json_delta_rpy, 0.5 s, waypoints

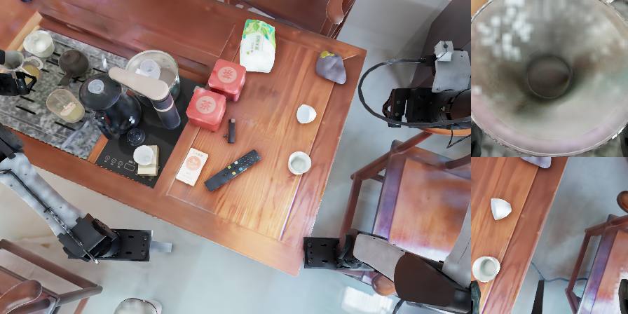R 273 -353 316, 47 -1 -88, 2 -100 2, 98. L 490 692 9, 69 -7 -72, -3 -100 7, 98. Camera -6 -11 819, 31 0 -95, 4 -100 1

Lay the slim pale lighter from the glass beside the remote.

{"right": {"position": {"x": 0.0, "y": 0.1, "z": 0.1}}, "left": {"position": {"x": -58.4, "y": -42.3, "z": 100.0}, "rotation": {"roll": 3.3, "pitch": 1.9, "yaw": 1.9}, "grip": 0.94}}
